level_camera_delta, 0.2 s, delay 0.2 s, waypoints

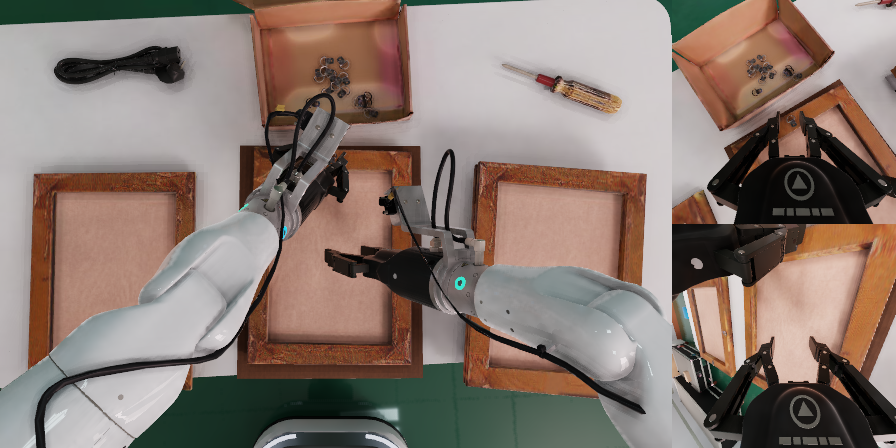R 26 805 10, -49 86 15, 87 49 9, 60. L 0 808 170, 28 83 48, 86 1 -51, 35. Camera 856, 1 100 7, 100 -1 0

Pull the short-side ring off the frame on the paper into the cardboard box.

R503505497500500500499 L502507498500500499501
